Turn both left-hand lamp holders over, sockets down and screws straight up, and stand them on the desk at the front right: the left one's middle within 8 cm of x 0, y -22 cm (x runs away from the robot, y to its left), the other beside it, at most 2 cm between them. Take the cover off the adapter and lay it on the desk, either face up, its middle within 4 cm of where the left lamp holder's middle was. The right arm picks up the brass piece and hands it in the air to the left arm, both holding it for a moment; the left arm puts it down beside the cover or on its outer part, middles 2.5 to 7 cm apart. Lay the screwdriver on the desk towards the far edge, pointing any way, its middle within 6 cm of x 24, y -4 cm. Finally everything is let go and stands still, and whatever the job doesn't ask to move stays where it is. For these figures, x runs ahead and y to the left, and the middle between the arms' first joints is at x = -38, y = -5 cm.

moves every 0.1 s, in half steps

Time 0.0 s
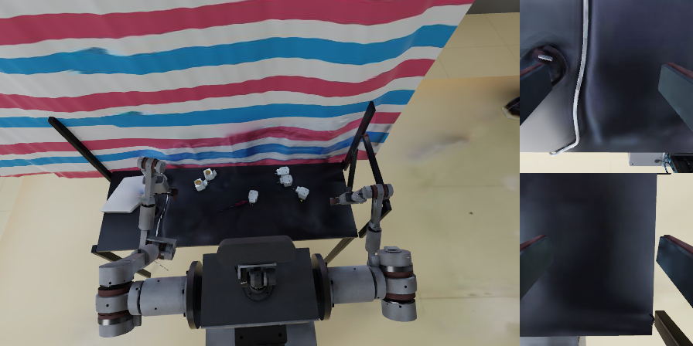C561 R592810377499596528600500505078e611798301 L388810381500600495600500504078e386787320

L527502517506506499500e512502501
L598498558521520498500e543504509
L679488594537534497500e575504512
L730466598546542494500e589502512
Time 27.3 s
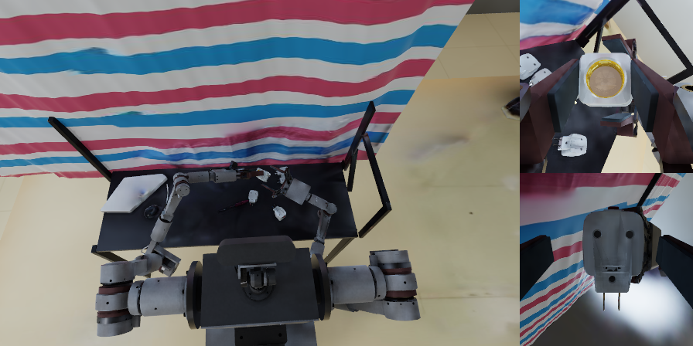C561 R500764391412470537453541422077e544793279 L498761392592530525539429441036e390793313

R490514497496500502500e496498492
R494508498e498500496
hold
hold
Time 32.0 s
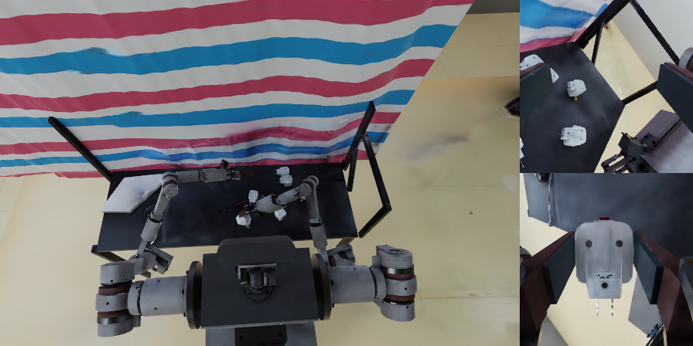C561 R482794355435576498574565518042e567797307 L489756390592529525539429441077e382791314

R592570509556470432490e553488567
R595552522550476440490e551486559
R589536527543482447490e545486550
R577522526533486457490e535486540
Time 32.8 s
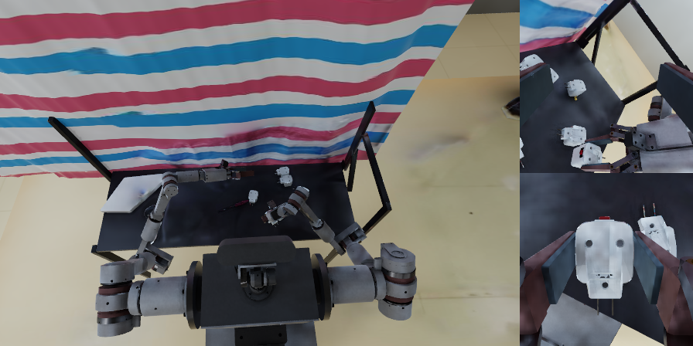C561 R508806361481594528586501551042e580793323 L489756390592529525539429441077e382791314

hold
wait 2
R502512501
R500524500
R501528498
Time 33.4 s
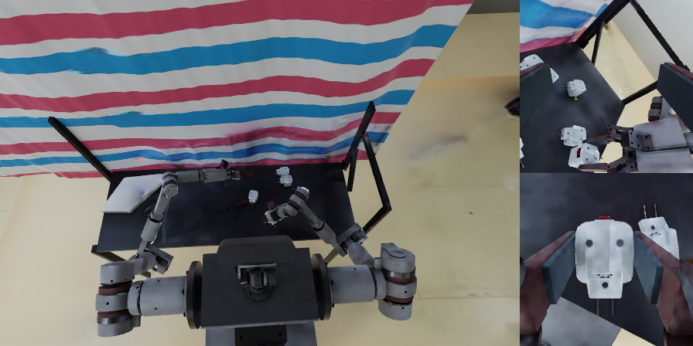C561 R508807362481594529586501551042e581794322 L489756390592529525539429441077e382791314

R501528498
R503528500 Le486496502
R501528498 Le484496501
R501528498
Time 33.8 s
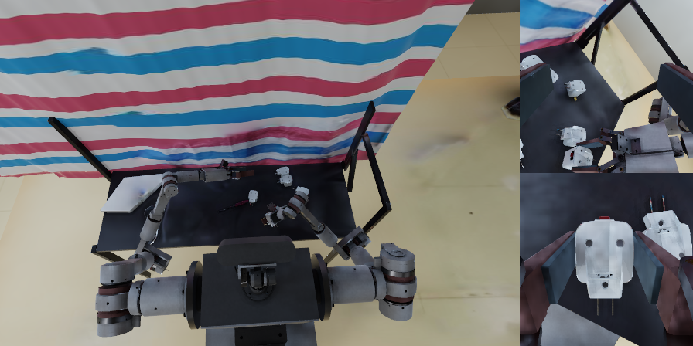C561 R508813361481594529586501551042e584796318 L489756390592529525538429441077e381790314

R501524498
R501522498
R500524500
R503516500500500500514
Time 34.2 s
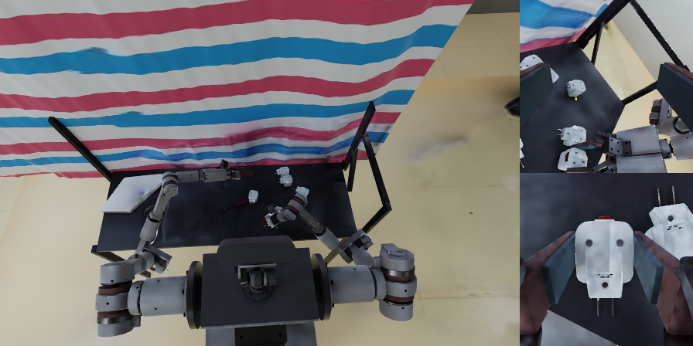C561 R508818362481594529586501551042e587797316 L489756390592529525538429441077e380790314

R501504498500500500505
hold
hold
hold
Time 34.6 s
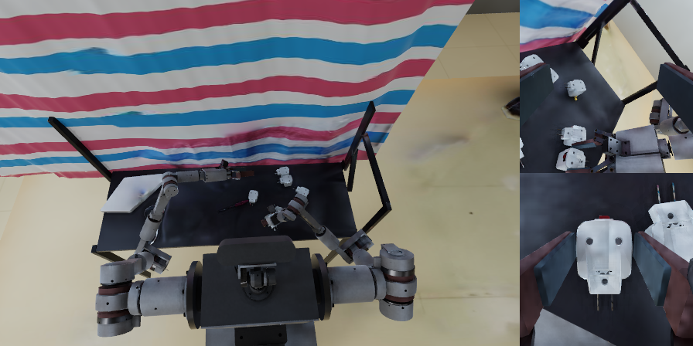C561 R508819361481594529586501551047e587797316 L489756390592529525539429441077e380790314

hold
R500466500
R500432500
R497412505502500501532
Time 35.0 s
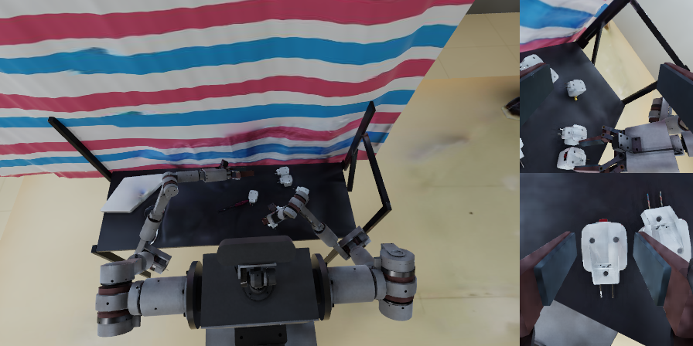C561 R509813361482594529586501551047e585796319 L489756390592529525539429441077e380790314

R496404502500498500532
R495442504502498501522
R495484504502500501506
hold
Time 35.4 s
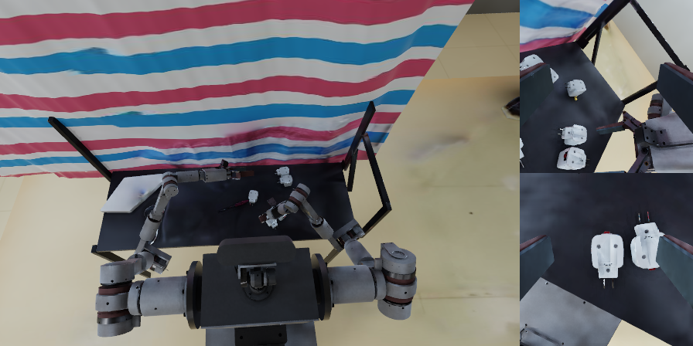C561 R508800362481594529585501552077e577791326 L489756390592529525539429441077e380790314

hold
hold
L501532498505502511500e496500499
L500614493520512541500e487494505
L484700484534524573500e476488510
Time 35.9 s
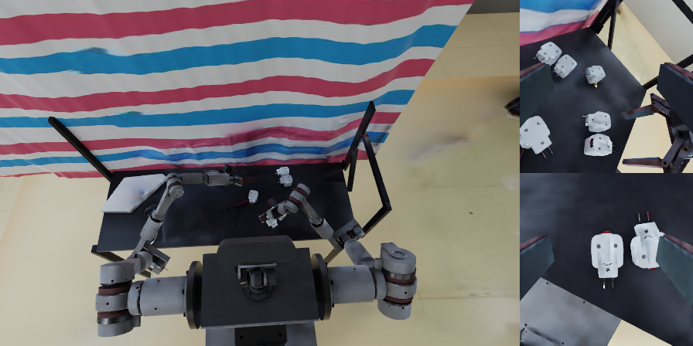C561 R508800361481594529585501552077e577791326 L489773389585547523548446431077e378789315

L453742476539536590500e470486511
L421734473537542593500e470486511
L410686475529540580500e474488509
L436608483517528549500e484492506
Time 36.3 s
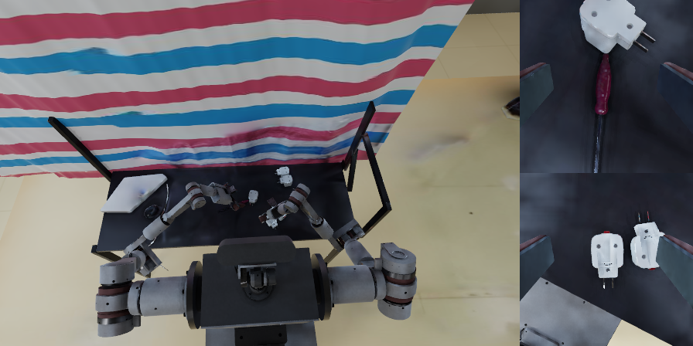C561 R508800361481594529585501552077e577791326 L473816384550584520543496410077e373786317

L475536494506510516500e494496501
L496504499
hold
hold
hold
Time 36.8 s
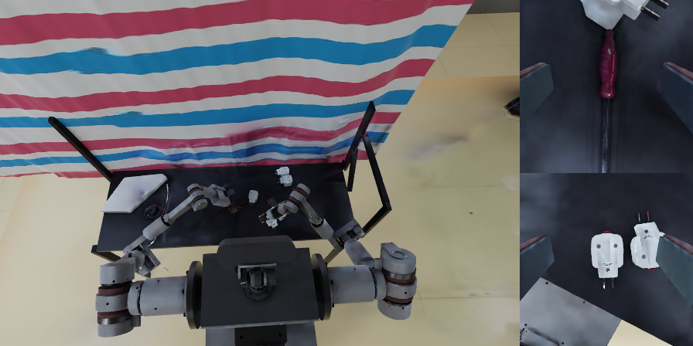C561 R508800361481594529585501552077e577791326 L471819384546586520541499409077e372786317

L501502498500502500460
L501502498500504500460
L501504498500504500463
L501504498500504500482
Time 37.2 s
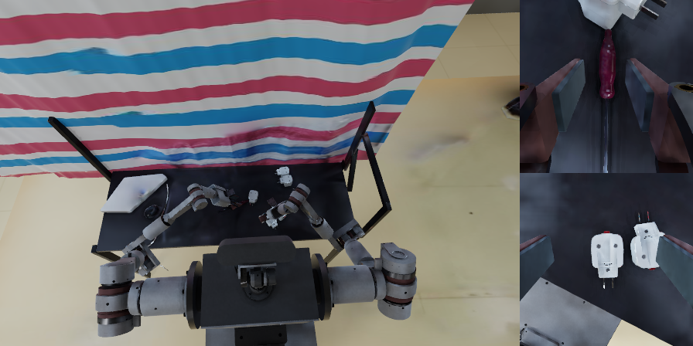C561 R508800361481594529585501552077e577791326 L472820383546586519539500408031e372786317

L501514498
L500524500
L500530497
L500528497
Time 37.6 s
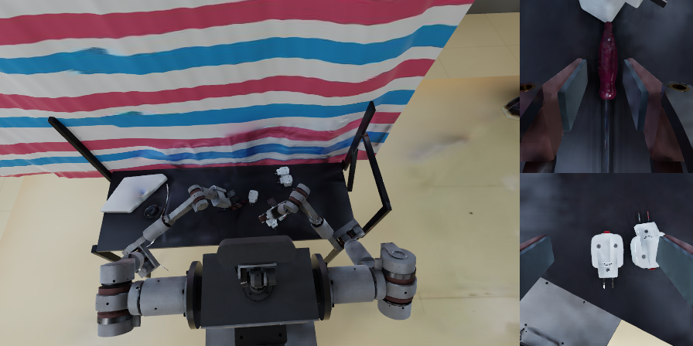C561 R508800361481594529585501552077e577791326 L472824384547586519538500408029e372787316

L500516497499502502470e509508491
L501504498500502500470e509506494
L503500500500502500483
L498502499500502500485
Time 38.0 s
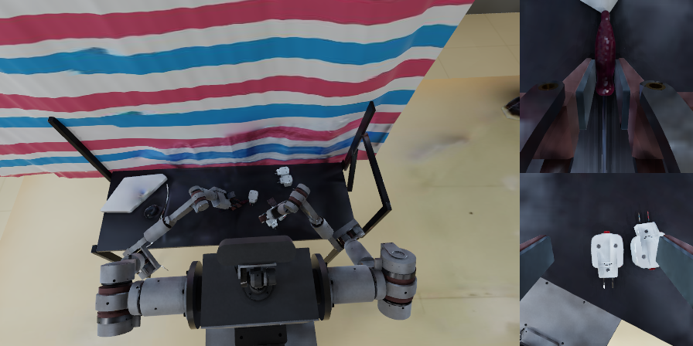C561 R508800361481594529585501552077e577791326 L471826383546587519537500407015e372788315

L501500498500500500485
L501502498500500500485
L492494501
L476490503
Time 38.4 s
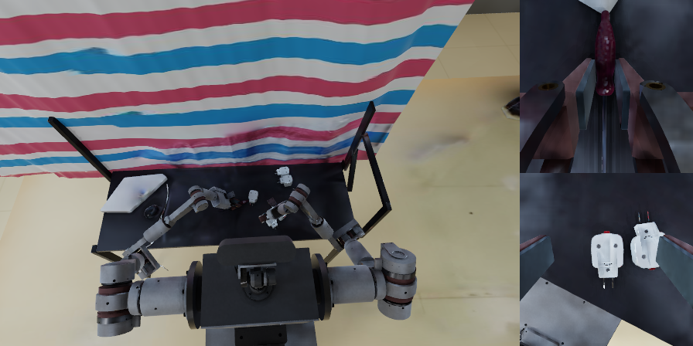C561 R508800361481594529585501552077e577791326 L471825383547586518537500407015e372787315

L478490504
L490462503
L499432502
L500422503
